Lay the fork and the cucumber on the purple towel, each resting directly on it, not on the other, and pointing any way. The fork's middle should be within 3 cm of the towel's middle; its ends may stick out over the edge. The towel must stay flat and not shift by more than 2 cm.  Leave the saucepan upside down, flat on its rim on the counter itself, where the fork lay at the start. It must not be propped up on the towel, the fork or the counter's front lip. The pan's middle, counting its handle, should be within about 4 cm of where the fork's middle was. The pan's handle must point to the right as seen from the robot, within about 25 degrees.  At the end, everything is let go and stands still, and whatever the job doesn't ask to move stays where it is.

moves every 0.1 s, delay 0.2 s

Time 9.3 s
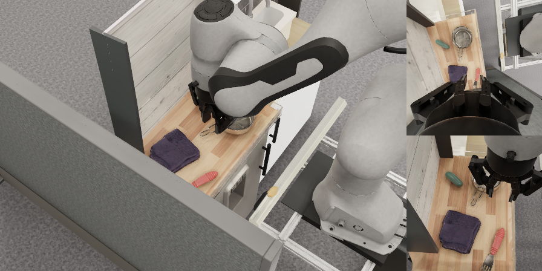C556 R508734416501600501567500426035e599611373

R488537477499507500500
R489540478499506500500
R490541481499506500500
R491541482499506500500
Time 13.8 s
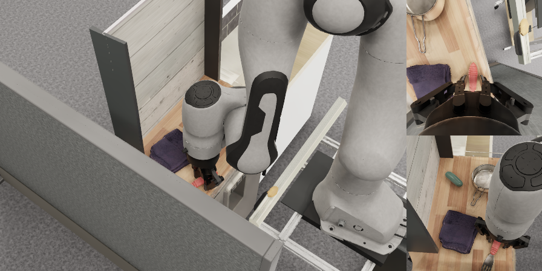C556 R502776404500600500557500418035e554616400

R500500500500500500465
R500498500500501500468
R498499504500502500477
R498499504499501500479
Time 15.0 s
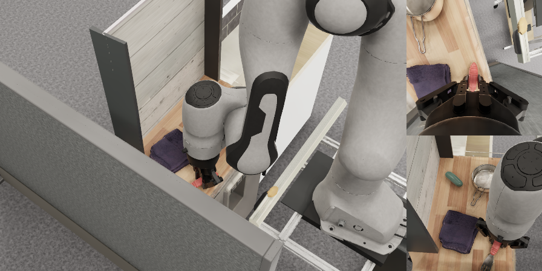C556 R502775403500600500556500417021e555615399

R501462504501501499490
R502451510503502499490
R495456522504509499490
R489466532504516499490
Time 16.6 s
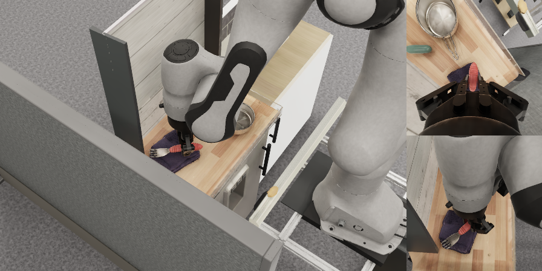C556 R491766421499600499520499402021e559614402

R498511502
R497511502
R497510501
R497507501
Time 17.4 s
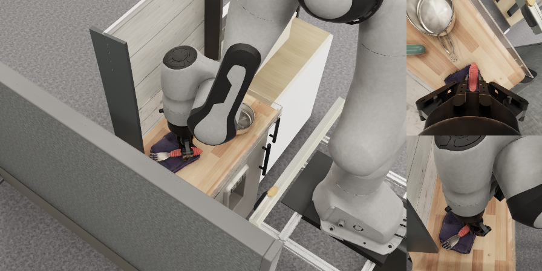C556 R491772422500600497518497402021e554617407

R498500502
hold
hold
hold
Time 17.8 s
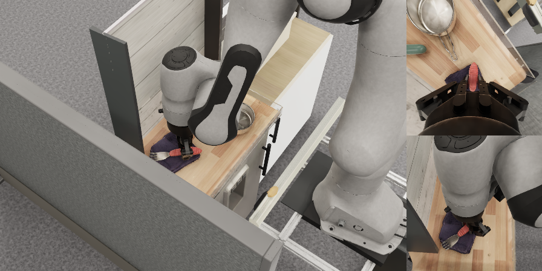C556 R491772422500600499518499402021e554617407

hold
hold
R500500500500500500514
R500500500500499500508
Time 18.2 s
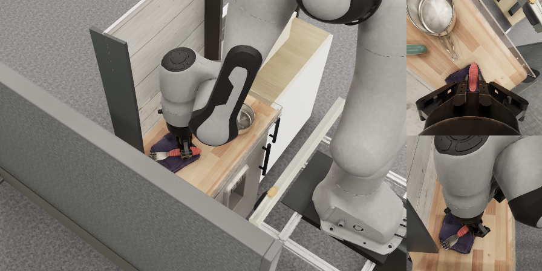C556 R490772422500600500517500402021e554617406

R500500499500499500508
hold
hold
hold
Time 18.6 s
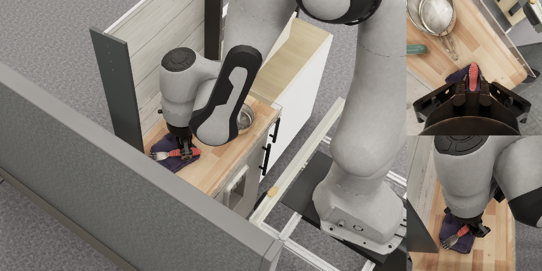C556 R490772422500600500518500402029e554617406

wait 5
R501482501500501500500
R501464501
R504459510500509500500
R510459519500516499500
R515470525500521499500
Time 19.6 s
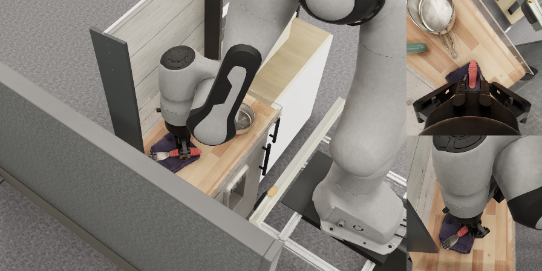C556 R489769422499600499516499401029e556616405

R519482526499524498500
R520491525498527498500
R520496524498528498500
R519497523498529498500
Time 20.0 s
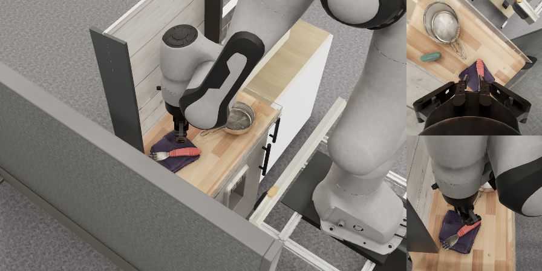C556 R490761429498600500497500400029e562613401

R517496523498529499500
R516496523497529499500
R514496523497529500500
R513496524498530500516
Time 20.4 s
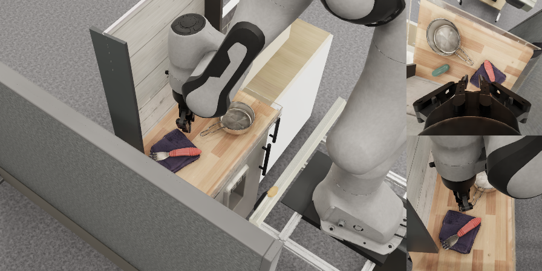C556 R494761437498600500471499404029e563613402

R511496524498530500516
R510496524498529501513
R509497525498529501505
R509498525498529502500
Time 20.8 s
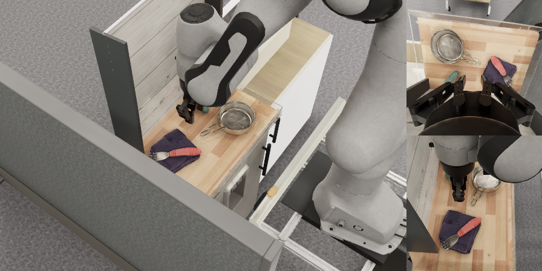C556 R497761445497600500446498416042e564613404

R508499525499530502500
R507500526499530502500
R507500526499529502500
R506501526499529503500
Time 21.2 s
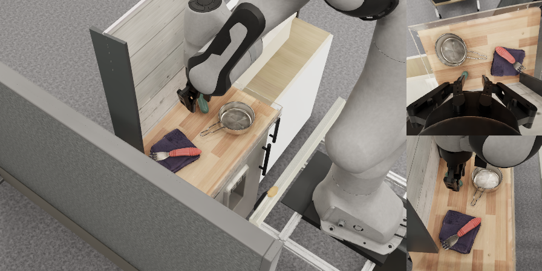C556 R500760453496600501425497434045e565613405

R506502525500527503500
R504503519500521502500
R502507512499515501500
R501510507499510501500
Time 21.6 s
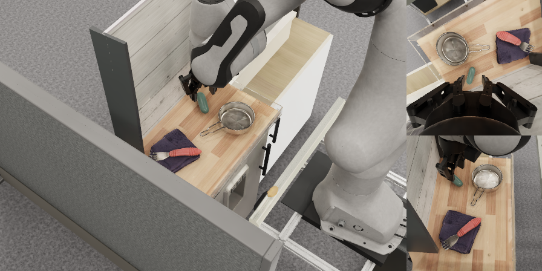C556 R503760460494600503411496455045e564614408

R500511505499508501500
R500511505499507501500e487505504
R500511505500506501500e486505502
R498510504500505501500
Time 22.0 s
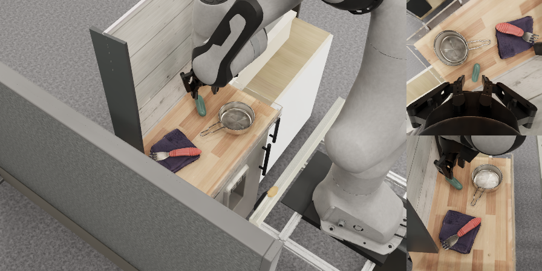C556 R504763462494600503407496464045e563615410

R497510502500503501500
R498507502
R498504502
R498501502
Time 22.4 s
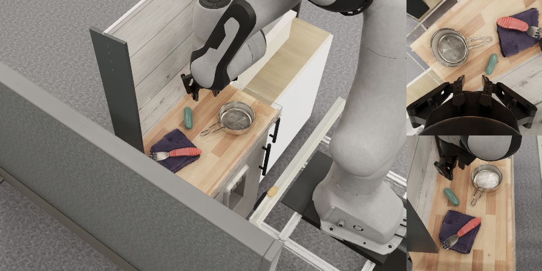C556 R504766463494600504406496467045e560616411

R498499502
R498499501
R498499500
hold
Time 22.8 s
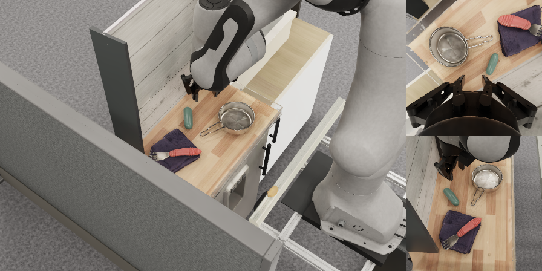C556 R504766464494600504405496468045e559617411

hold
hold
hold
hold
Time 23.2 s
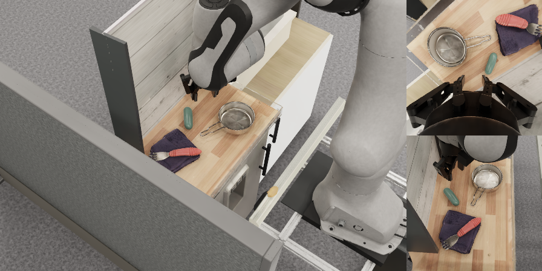C556 R503766464494600504405495469045e559617411

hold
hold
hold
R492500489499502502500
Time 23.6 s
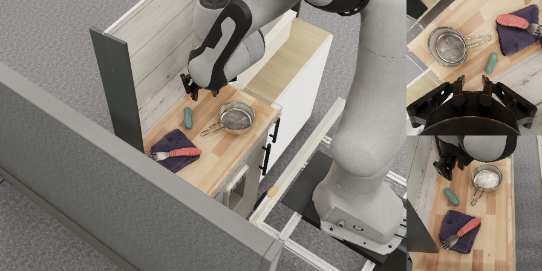C556 R503766464493600504405495469045e558617411

R483500478498503504500
R475500468497504506500
R474501464498503507500
R478501466498503506500
R486508474499502505500e488503492
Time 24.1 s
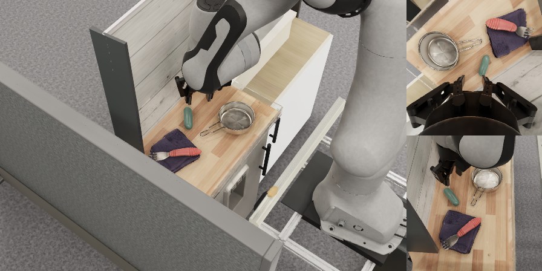C556 R498766459489599502404490472045e557617410

R493512482499502503500e485505496
R496515488
R499513494
R500512499
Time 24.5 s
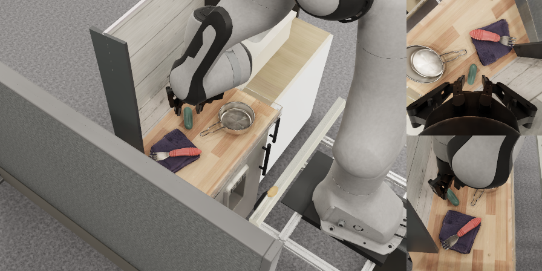C556 R492768451484599500404484475045e555617408

R500511501
R499510501
R498510501
R497511500
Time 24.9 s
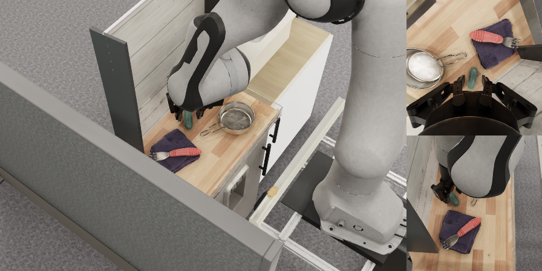C556 R493771450485599500404485475045e551619409

R497510500e489507505
R497508500e492505503
R497504501
R497502501
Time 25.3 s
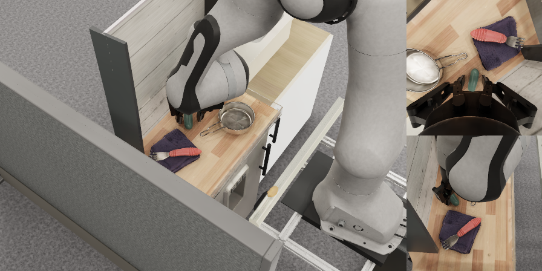C556 R493774450485599500404485475045e549620411

R497500501
R497500501
R498500500
hold
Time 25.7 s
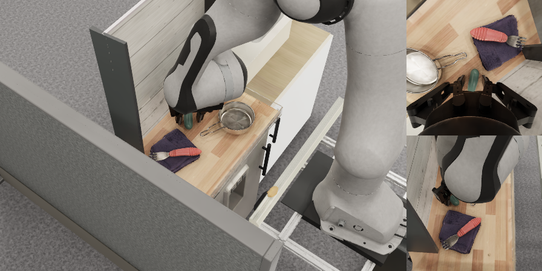C556 R493775450484599500404485475045e548621411

hold
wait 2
R500500500500500501460
R500500500500500501460
R500500499500500500460
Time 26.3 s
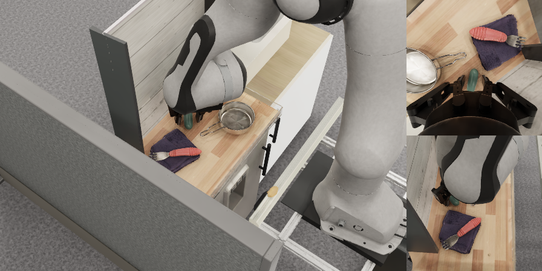C556 R492775450484599501404485475043e548621411

R500500499500500500467
R500500499500500500476
R500500499500500500478
R500500499500500500478
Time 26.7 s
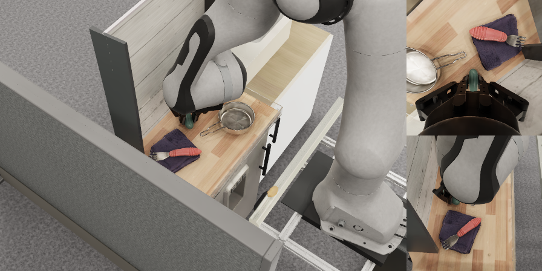C556 R492775450484599501404484475022e548621411

R500500499500500500478
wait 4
R501481500
R501461500500499500490
R499456496500491499490
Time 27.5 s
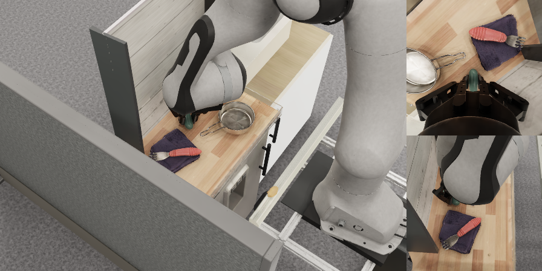C556 R492775450484599501404484475022e549621410

R500455488499484498490
R501466481498478498490
R503479479498475497490
R504488480499473496490
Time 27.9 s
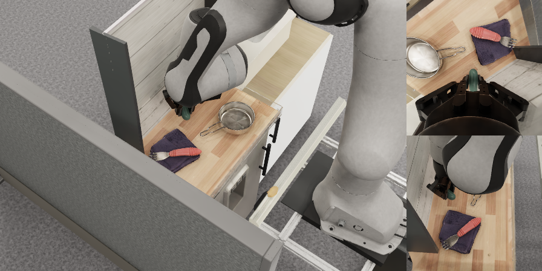C556 R490766451484599501408485465022e553618407

R504494481500471496490
R502495482500471496490
R501494482500470496490
R500494483500470496490
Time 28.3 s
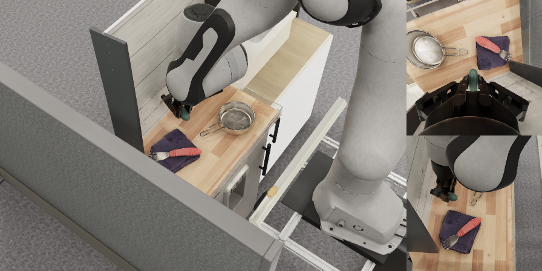C556 R489763447486599499419488442022e556616404

R499493484500470497490
R498492485500470497490
R497492486501470497490
R497492486501470497490
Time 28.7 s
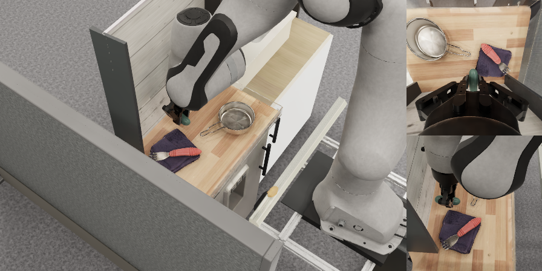C556 R488764443489599497439491421022e556616404

R498492486501470497490
R498493486501470497490
R499493487501470497490
R499493487501470497490
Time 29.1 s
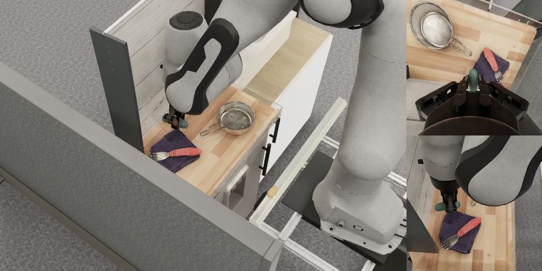C556 R486764440492600497464494407022e556616404

R499493488502470497490
R498493488502470497490
R498493488502470498490
R499500488502471498490
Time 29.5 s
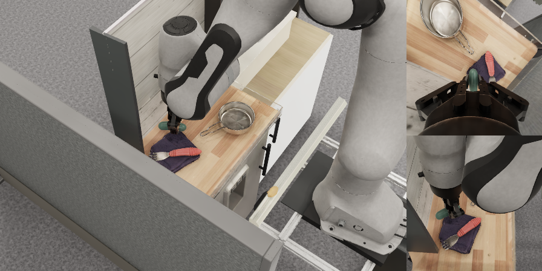C556 R485764436493600498492497400022e555616403

R500506490502474498490
R501508493501481498490
R502512496501488498490
R502513499500493499490
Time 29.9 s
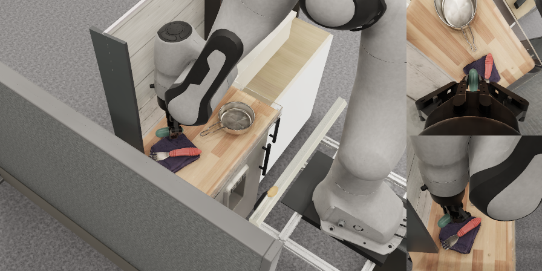C556 R483764433494600499519500402022e555616403

R501513501500496499490
R500512502500497499490
R499511502
R498510503
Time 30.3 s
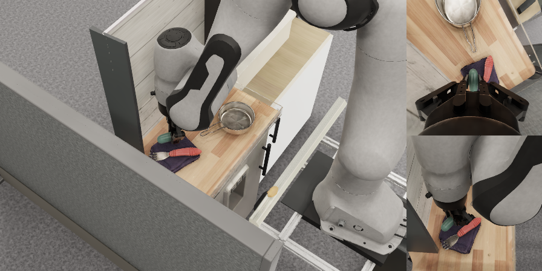C556 R484768432495600498525499403022e552617404

R498510503
R499507503
R499504503
R499502503
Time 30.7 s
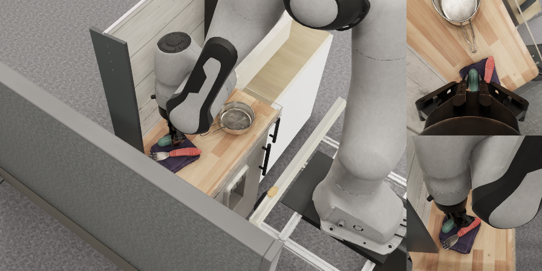C556 R484771431496600498525499403022e550619405

R499500503
R499500503
R499500503
R500500503
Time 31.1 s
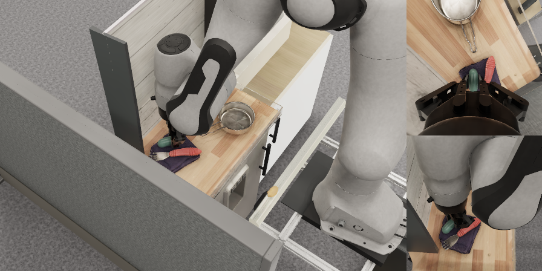C556 R484771431496600498526499403022e549619406

R501500502
hold
hold
hold
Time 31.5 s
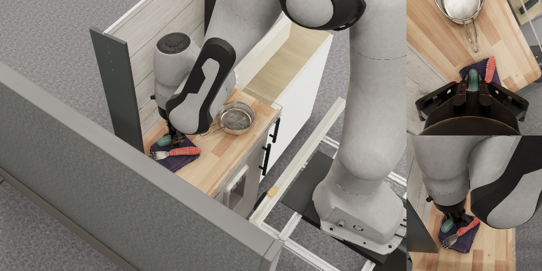C556 R484771432496600498527500404022e549619406

hold
hold
hold
hold
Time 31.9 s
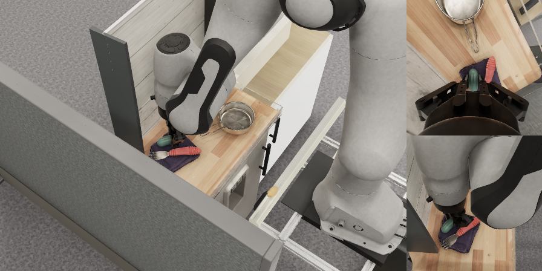C556 R484771432496600498527500404022e549619406

hold
R501500500500500500514
R501500500500500500507
R501500500500500500507
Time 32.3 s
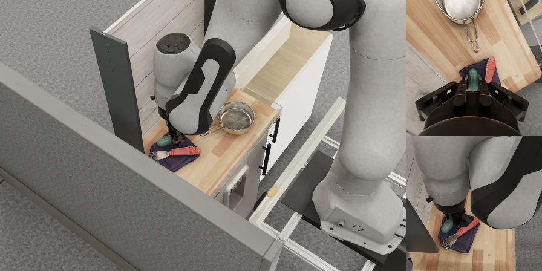C556 R484771432496600498527500404022e549619406

hold
hold
hold
hold
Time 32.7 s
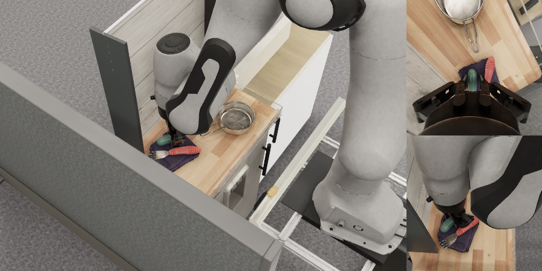C556 R484771432496600498527500404029e549619405

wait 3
R501482500
R502465500
R513460502501494494500
R523459504502488490500
R532469506503484486500
R536480507504482485500
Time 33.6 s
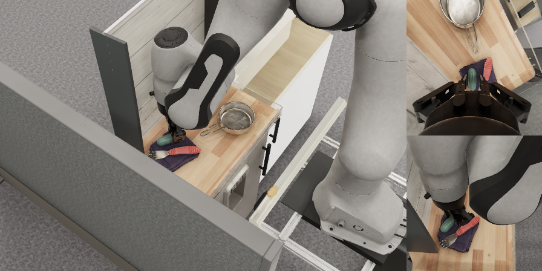C556 R485766432499600498530499405029e553617404

R535490506505482485500
R532495505504484487500
R527497503504486489500
R518496501503491493500
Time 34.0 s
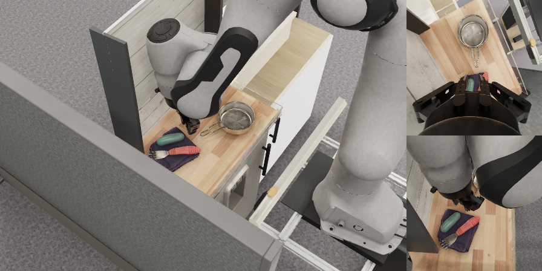C556 R495761435514599504546497411029e559614401

R512499500502493495500
R509501499501495497500
R508503499501496497500
R507505499501497497500
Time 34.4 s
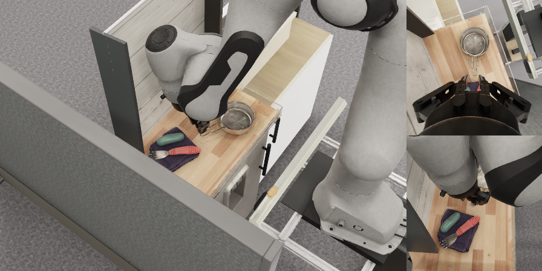C556 R500762436521597508554495416029e559614401

R506507499501497498500
R505508500501498498500
R504509500501498498500
R502507499
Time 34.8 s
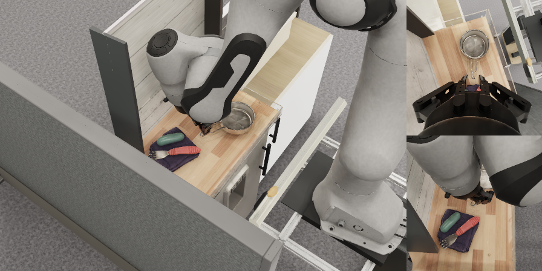C556 R502763436524597510557494418029e559614401

R499504499
R498502499
R497501499
R497501499
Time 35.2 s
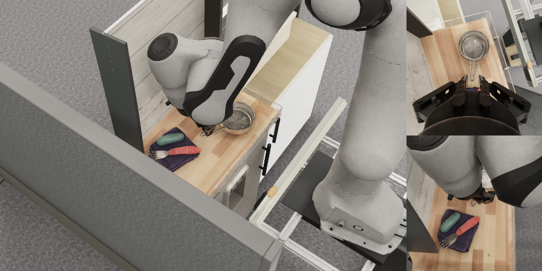C556 R503765436525596510558493419029e557615402

R497501499
R497501499
R497501500
R497501500
R498501500
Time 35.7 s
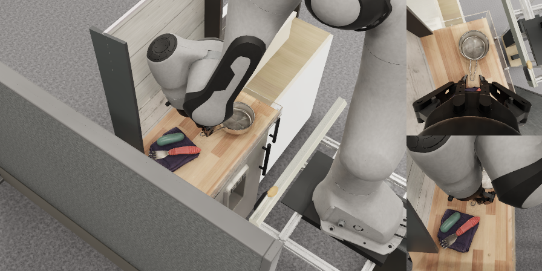C556 R503765436525596510559493419029e557615402

R498501500
hold
hold
hold
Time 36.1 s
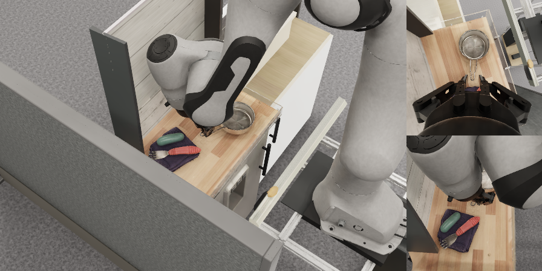C556 R503765436525596511558494419029e557615402

hold
R499505500500501500500
R498510500500502500500
R497513500
R497513500500502500500
R498512501
